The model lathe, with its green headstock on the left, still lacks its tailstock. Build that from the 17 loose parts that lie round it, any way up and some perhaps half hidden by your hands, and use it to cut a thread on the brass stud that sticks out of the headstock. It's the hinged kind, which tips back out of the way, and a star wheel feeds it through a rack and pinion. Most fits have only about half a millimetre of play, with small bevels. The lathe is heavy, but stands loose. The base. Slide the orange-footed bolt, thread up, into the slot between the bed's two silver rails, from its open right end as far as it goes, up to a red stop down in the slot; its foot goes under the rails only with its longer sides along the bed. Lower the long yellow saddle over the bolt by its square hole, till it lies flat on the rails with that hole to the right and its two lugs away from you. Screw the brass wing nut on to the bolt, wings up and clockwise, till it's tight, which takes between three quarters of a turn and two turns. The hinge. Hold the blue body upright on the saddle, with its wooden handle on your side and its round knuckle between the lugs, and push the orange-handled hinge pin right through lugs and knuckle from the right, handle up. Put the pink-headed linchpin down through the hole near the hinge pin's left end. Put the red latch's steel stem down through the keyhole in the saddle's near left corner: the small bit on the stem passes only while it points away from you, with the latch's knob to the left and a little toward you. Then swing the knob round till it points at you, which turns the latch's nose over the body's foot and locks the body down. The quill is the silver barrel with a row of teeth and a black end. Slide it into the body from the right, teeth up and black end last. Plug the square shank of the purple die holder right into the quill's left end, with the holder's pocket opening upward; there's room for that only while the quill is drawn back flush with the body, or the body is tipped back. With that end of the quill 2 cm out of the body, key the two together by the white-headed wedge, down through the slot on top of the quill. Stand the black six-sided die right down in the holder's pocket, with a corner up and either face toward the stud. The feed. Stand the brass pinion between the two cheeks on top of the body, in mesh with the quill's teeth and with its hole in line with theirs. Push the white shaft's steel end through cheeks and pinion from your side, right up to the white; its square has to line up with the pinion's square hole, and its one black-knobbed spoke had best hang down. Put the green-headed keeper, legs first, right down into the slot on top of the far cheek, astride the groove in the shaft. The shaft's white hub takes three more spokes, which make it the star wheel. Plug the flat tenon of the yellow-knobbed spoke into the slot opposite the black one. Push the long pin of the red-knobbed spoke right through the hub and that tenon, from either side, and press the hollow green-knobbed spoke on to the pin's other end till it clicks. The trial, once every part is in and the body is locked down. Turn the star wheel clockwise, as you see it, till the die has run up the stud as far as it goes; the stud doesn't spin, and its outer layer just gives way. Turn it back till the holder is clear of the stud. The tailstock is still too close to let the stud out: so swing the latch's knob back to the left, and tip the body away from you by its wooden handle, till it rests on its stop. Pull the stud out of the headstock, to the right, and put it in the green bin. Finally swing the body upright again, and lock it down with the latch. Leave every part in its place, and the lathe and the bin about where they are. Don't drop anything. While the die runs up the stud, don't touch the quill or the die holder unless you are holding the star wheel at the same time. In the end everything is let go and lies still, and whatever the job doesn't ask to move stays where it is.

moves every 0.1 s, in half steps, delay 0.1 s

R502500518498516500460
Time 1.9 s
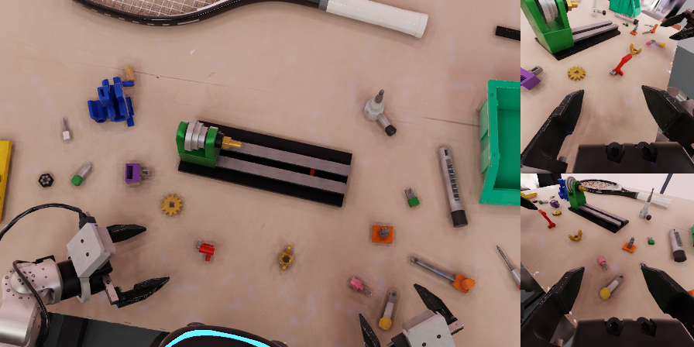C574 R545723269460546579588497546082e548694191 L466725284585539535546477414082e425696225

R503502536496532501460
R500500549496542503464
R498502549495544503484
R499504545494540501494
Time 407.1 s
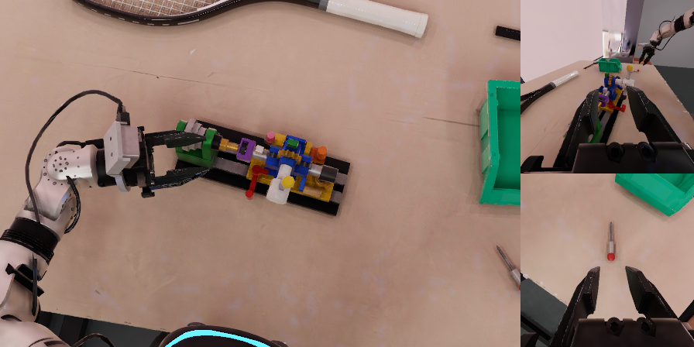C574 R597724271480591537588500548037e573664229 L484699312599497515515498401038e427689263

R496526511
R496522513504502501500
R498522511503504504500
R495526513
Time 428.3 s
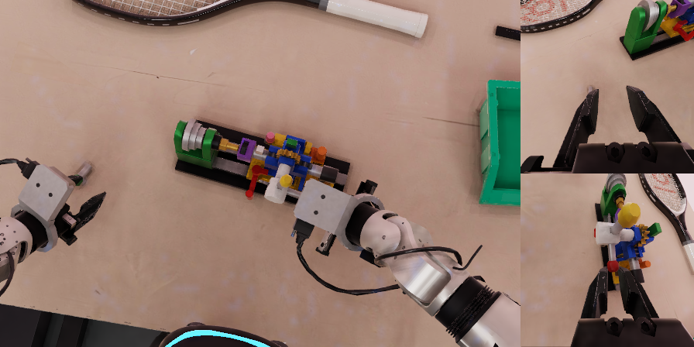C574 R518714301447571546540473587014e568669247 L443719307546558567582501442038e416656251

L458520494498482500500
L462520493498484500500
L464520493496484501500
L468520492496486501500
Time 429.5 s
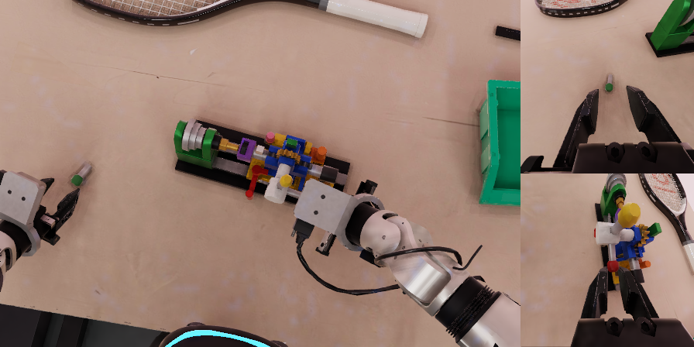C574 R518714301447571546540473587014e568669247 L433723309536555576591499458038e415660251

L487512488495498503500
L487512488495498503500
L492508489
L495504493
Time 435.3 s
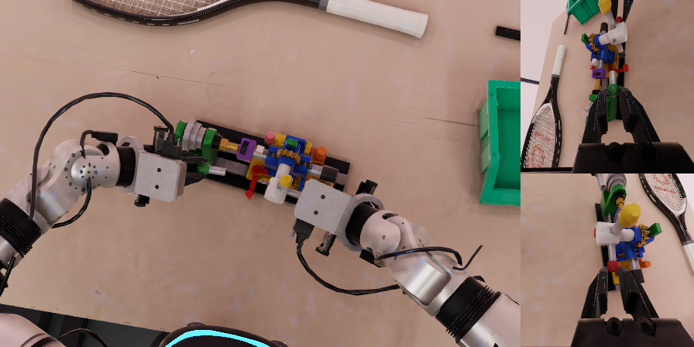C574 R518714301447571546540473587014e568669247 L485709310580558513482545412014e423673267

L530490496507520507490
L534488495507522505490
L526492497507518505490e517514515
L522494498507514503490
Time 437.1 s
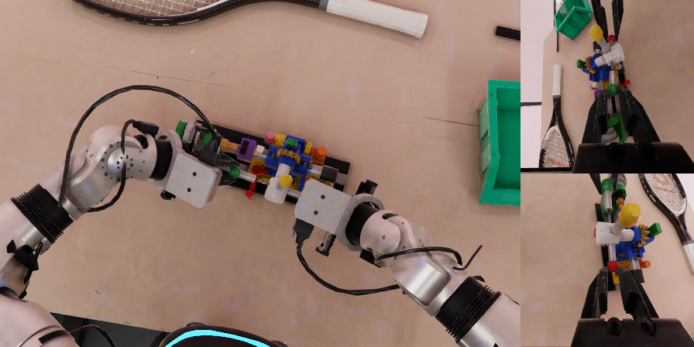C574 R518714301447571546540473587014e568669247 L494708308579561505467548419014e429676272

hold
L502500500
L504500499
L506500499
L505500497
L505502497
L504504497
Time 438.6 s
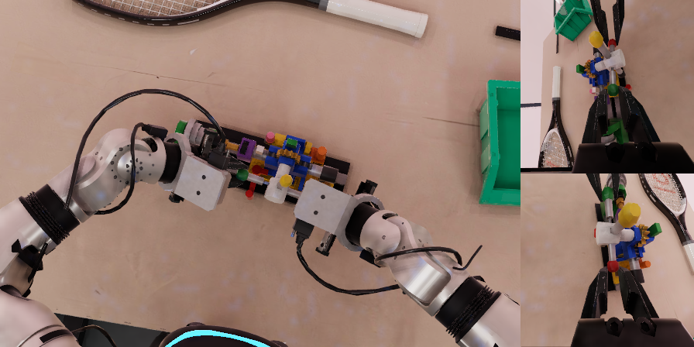C574 R518714301447571546540473587014e568669247 L497708308579562505467548419014e430677273

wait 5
R496496501 L504500497
R494496501500498502490 L507500496
R492494502 L509500494500502498490
R488492502502496502490 L511500494
R490494502 L511500494
R492494502 L511502494
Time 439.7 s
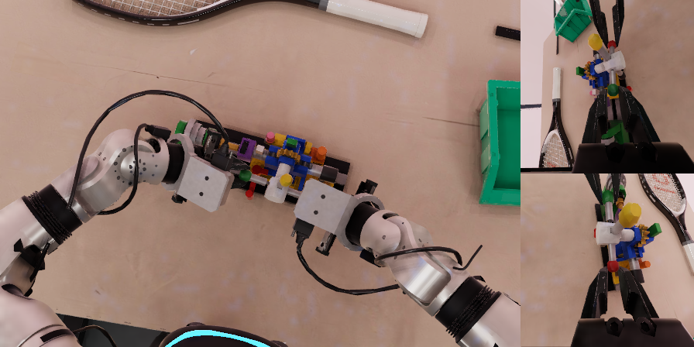C574 R518714301447571546540473587014e568669247 L498708307579561505467549419014e430677273

R492494502 L509500494
R492494502 L507500495
R492494502 L503500495
R492494502 L503500495
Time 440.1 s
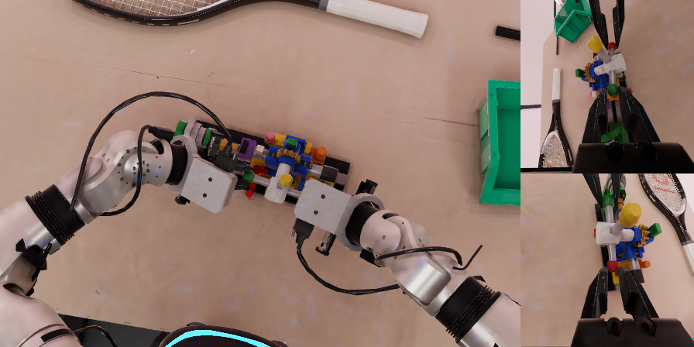C574 R518714301447571546540473587014e568669247 L498708307579561505467549419014e430677273

R492494502 L503498495
R492494502 L503498495
R492494502 L503498495
R492494502 L503498495
R492494502 L503498495
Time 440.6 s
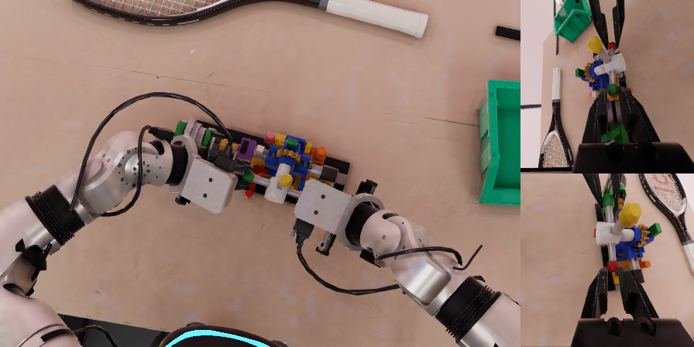C574 R518714301447571546540473587014e568669247 L498708307579562505467548419014e430677273

R492494502 L504498497
R492494502 L504500497
R492494502
R492494502
R492494502
R492494502
R492494502
R492494502
R492494502
R496496501 L502500498
R498500500500500500490 L500498500
R496500501500500500515 L500498500500500500515
R496500501500500500515 L500500500500500500515
R498500500500500500512 L500500500498498500512
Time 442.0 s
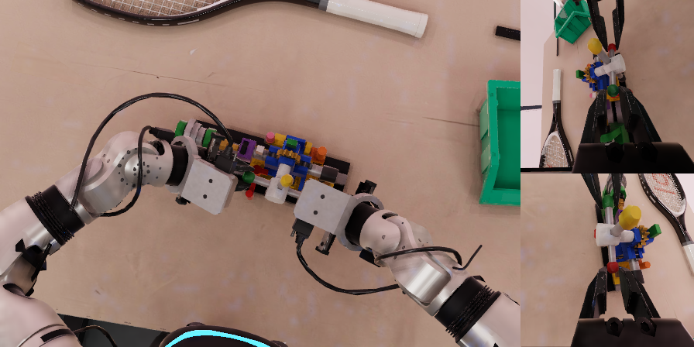C574 R516713301446570546539473588021e568669247 L499708306579561504466549420021e430677273

R516510501497504495500 L492506510498494502500
R518510500497504495500 L492506510498494502500
R518510500497504495500 L492504510498494502500
R516510501497506495500 L493504505
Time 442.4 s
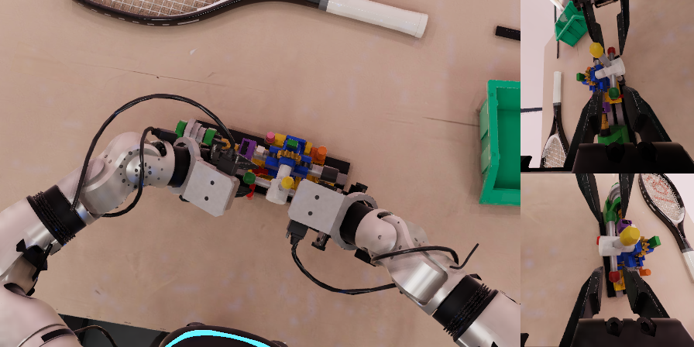C574 R515713301444569546538472588027e568669247 L499708306580561503466549420027e430677273

R517500494497504495500 L486494503
R518490490 L480486502
R522470479 L469472498
R523458473 L462464493
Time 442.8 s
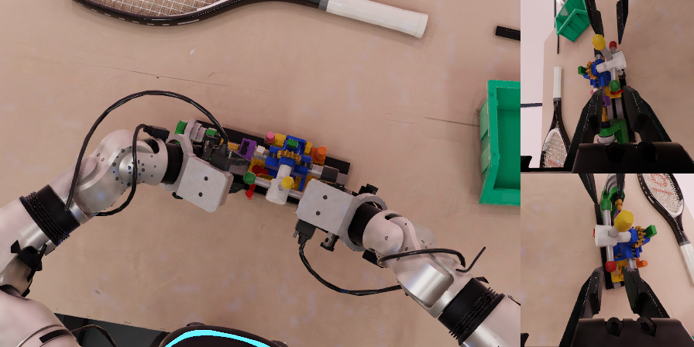C574 R519712301448572547540472587027e569667245 L496707307579562505468548419027e429676272

R520442488497502515500 L478462490502494489500
R509432504494502530500 L498466488502486479500
R504424522492504540500 L516472487502478471500
R512420530492508542500 L519476492502472469500
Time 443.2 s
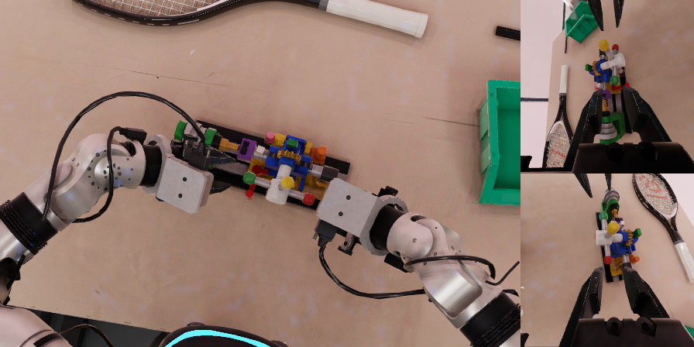C574 R523702299441567545544480588027e571663241 L493701306583554512478551417027e424673268

R511418533491508545500 L521482492504470469500
R513418532491508545500 L521484492504470469500
R509442523494506532500 L520488490504472469500
R500468510497502517500 L521488492504472469500
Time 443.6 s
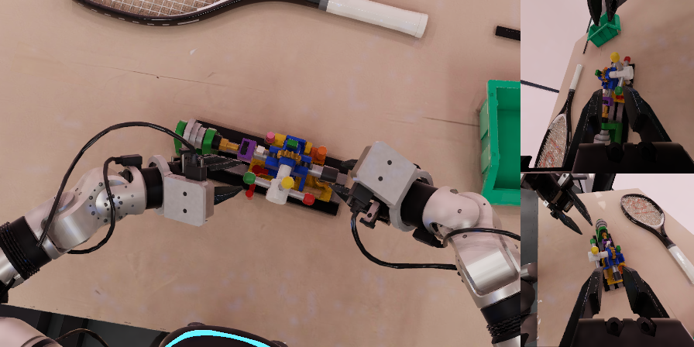C574 R525691304430556545551495586027e571661241 L496699305588540527501554416027e422675264

R496486503501500506500 L521492492504470469500
R496492501 L522492489504470469500
R496494501 L520496488504472469500
R496494501 L518500488504472471500
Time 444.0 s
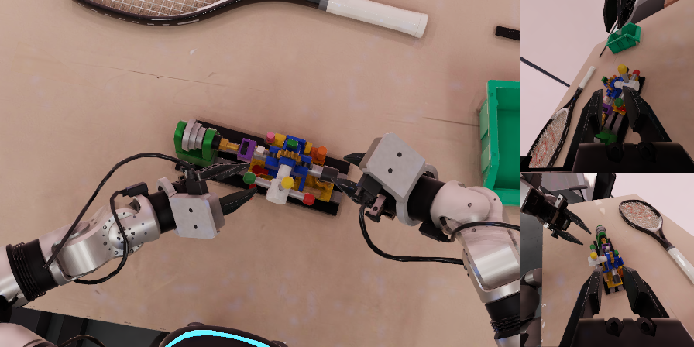C574 R525689305428553545552497586027e571661241 L500697304587520546531552420027e422681262

R498496500 L518502488507472472500
L518502486507472472500
L517506484505472473500e529568474
L517508484505472473500e535568471
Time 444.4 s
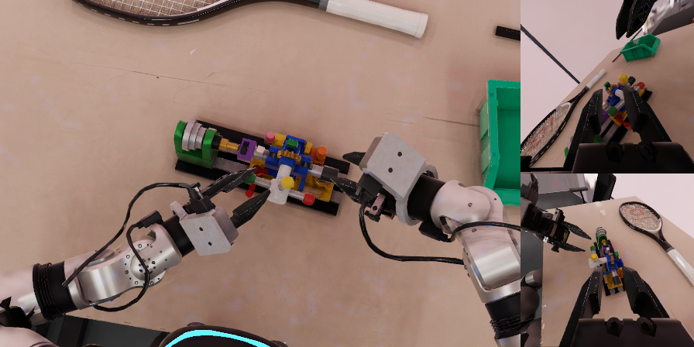C574 R525689305428553545551497586027e571661241 L503698303580505560551546427027e425689259

L517506484507472472500
L514506487507476476500
L511510485505482483500
L511508485503486485500
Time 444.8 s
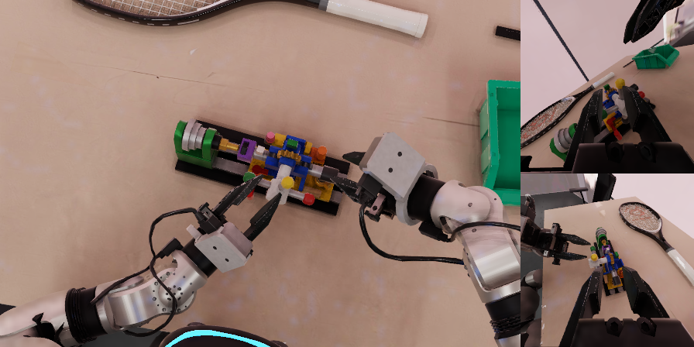C574 R525689305428553545551497586027e571661241 L506699302567491574571537440027e432700255

L513510483503488485500
L513512483503486483500
L511510484504490487500
L509506484502496491500
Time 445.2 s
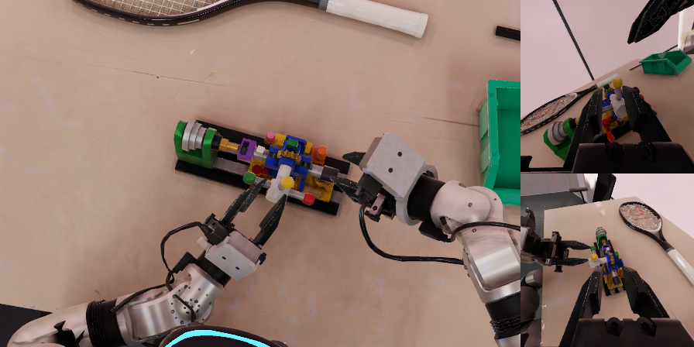C574 R525689305428553545551497586027e571661241 L507700302559485579579531447027e436704252

L507502486
L507500486
L507500486
L509498484
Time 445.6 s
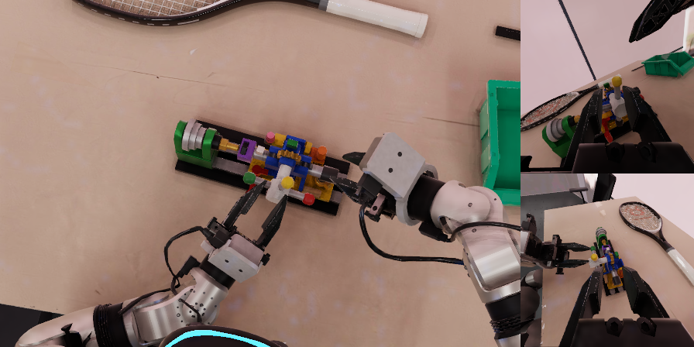C574 R525689305428553545551497586027e571661241 L507701302557483580581530449027e438705251

L506498489
L504498491
L501498496
hold
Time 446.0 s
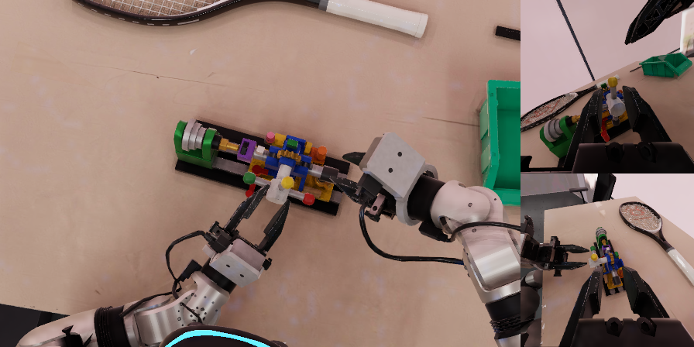C574 R525689305428553545551497586027e571661241 L508701300558483580580530448027e438705251

hold
hold
hold
L506500509
L511498516
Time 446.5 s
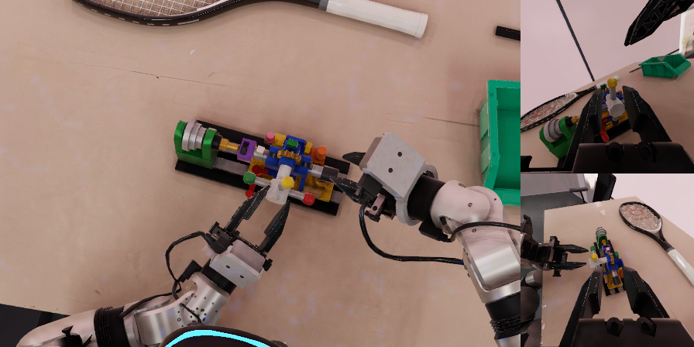C574 R525689305428553545551497586027e571661241 L508700300558482579580529448027e438706251

L515500524
L511502524
L508504521
L506502519
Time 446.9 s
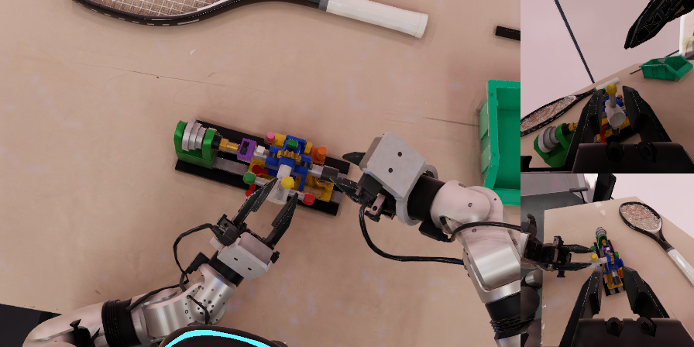C574 R525689305428553545551497586027e571661241 L511699302559481579580530448027e440706253

L508502519498498502500
L508500521
L506502517
L502504512498498500492
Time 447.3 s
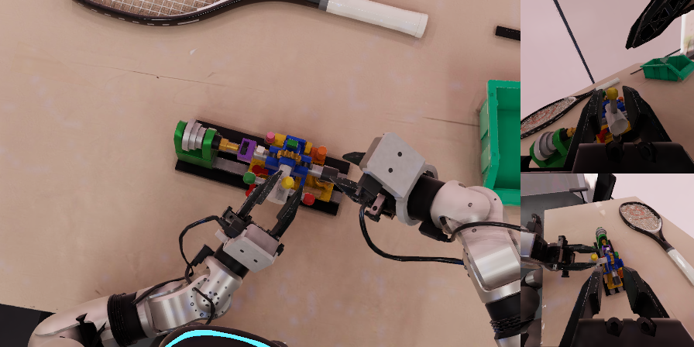C574 R525689305428553545551497586027e571661241 L512699305558482579580531448027e442706255

L500502508498498500492
L499500506500498500495
L499500506
L499498504
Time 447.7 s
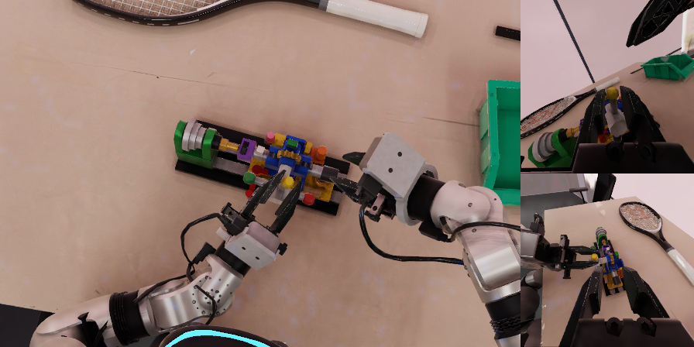C574 R525689305428553545551497586027e571661241 L512700305558482579580531449020e443706255

hold
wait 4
L506502499502502510500
L512504498504502518500
L517506493505502524500
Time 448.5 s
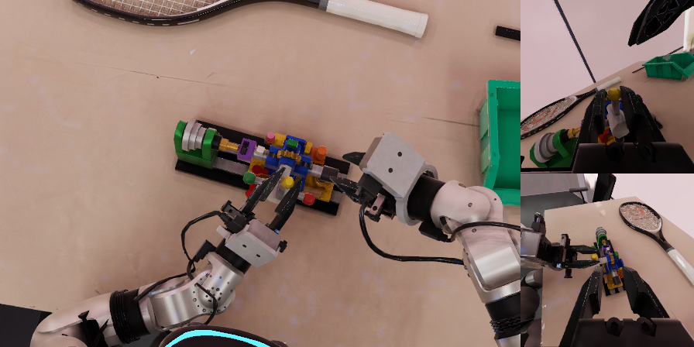C574 R525689305428553545551497586028e571661241 L513699306558484579579535449020e443706256

L516512491506502527500
L516510491510502531500
L515510493510502529500
L515512493510500531500
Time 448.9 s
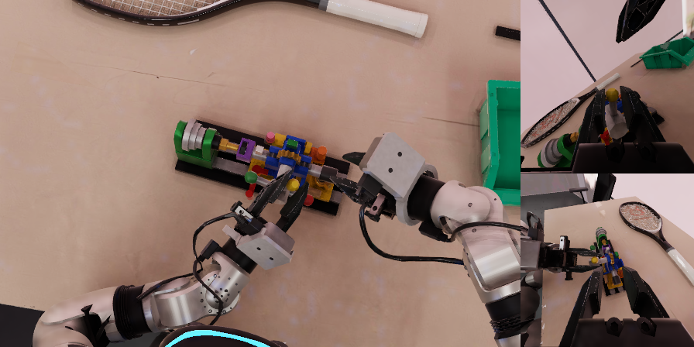C574 R525689305428553545551497586028e571661241 L515701305561490579572548450020e444705259

L513512493510500531500
L513512493510500529500
L511514494510500529500
L511514494510500531500
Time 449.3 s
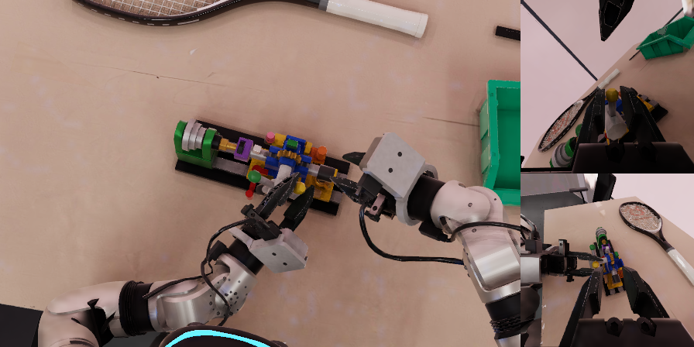C574 R525689305428553545551497586028e571661241 L517703305562496578563562453020e446704262

L507514495510500529500
L507514495508500529500
L507518495508502529500
L507518496508502529500
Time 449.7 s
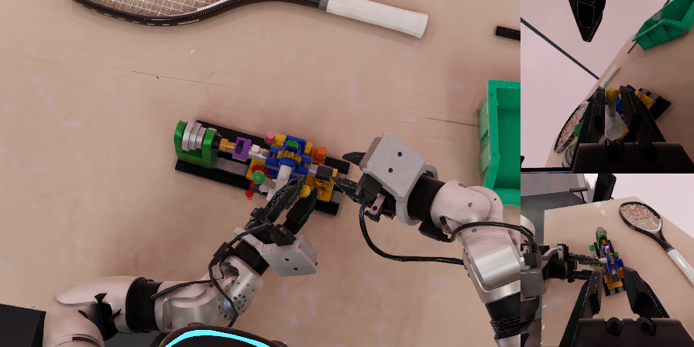C574 R525689305428553545551497586028e571661241 L519705304562503578552574456020e448703265

L505518497510500529500
L504520497510500531500
L504520497508500529500
L502520498508500529500
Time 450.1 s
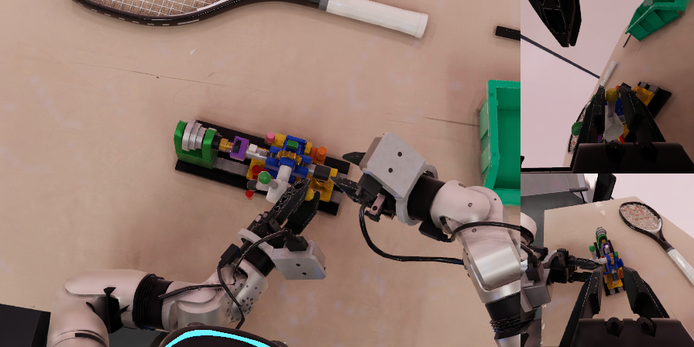C574 R525689305428553545551497586028e571661241 L520707304562509578539583460020e451702267

L502522498508498529500
L500520500510500529500
L498522500510500531500
L498524500510500531500
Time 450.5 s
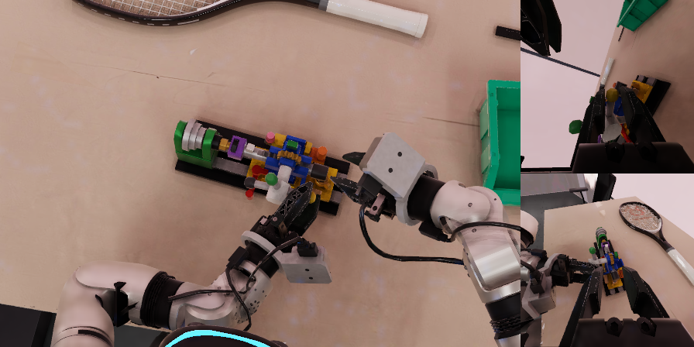C574 R525689305428553545551497586028e571661241 L520710303561514578527589463020e454700270

L496522503508498529500
L496516503506498519500
L495508503504498509500
L496504503
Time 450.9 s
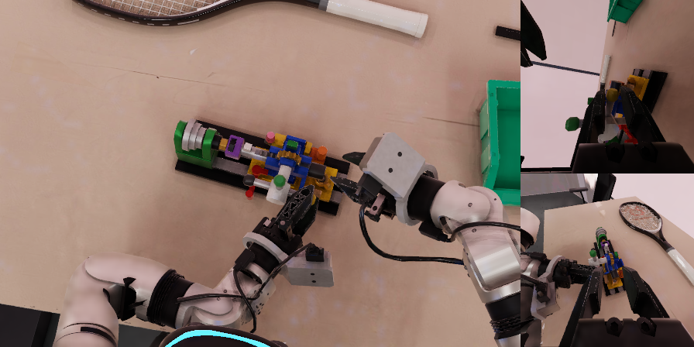C574 R525689305428553545551497586028e571661241 L520712303559519578515593467020e456699272

L496502503
L496502503
L496502503
L496502503
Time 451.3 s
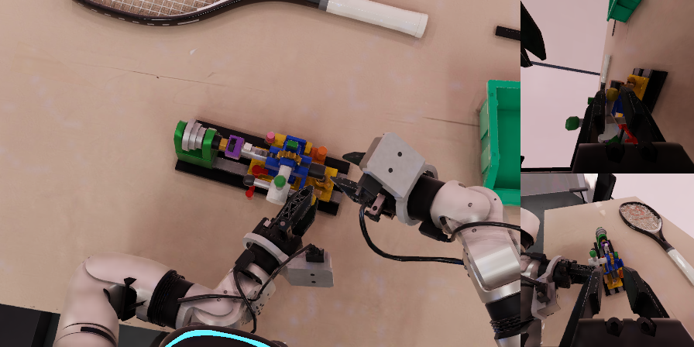C574 R525689305428553545551497586028e571661241 L520712303559519579514593467020e456699271

L496502503
hold
hold
hold
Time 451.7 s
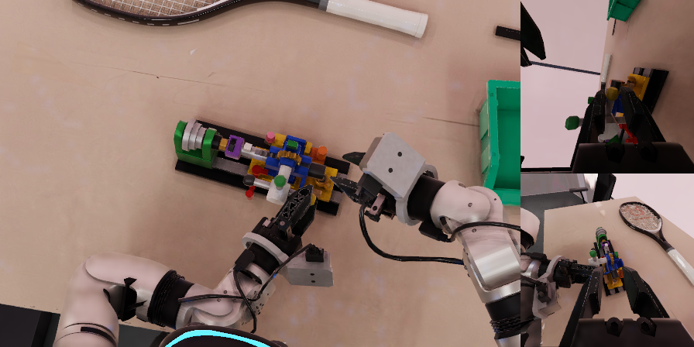C574 R525689305428553545551497586028e571661241 L520712303558519579514594468020e456699272

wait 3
L500504500501500506500
L500508500502500510500
L498510500503498516500
L498512500503500516500
L496514501504500518500
L498516498504500518500
